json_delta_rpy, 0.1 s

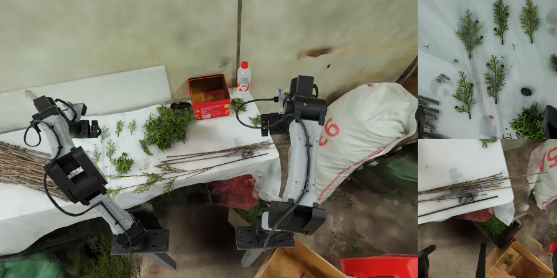R 272 -273 309, 46 1 -89, -1 -100 -2, 98. L 381 446 193, 49 -2 -87, 1 -100 2, 97. Camera -192 -45 938, 57 1 -82, -3 -100 -3

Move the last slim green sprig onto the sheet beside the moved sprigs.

{"right": {"grip": 1.00}, "left": {"position": {"x": 0.2, "y": 0.5, "z": -0.1}, "rotation": {"roll": -0.2, "pitch": -0.1, "yaw": 0.0}, "grip": 1.00}}
